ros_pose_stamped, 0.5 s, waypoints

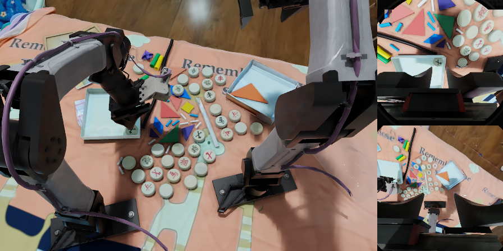R 276 -253 319, 45 -1 -89, -2 -100 1, 87. L 241 74 73, -19 -31 -93, -98 12 16, 40. Camera -123 4 716, 43 -11 -90, -24 -97 0
right_pose: {position: {x: 0.2759, y: -0.2532, z: 0.3193}, orientation: {x: 0.972, y: -0.007, z: 0.234, w: 0.006}}
right_gripper: {position: 0.0870}
left_pose: {position: {x: 0.2411, y: 0.0736, z: 0.0734}, orientation: {x: 0.663, y: -0.726, z: 0.051, w: 0.175}}
left_gripper: {position: 0.0402}

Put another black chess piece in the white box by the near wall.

right_pose: {position: {x: 0.2759, y: -0.2532, z: 0.3194}, orientation: {x: 0.972, y: -0.007, z: 0.234, w: 0.006}}
left_pose: {position: {x: 0.1556, y: 0.0532, z: 0.0694}, orientation: {x: 0.769, y: -0.606, z: 0.162, w: 0.124}}
left_gripper: {position: 0.0399}
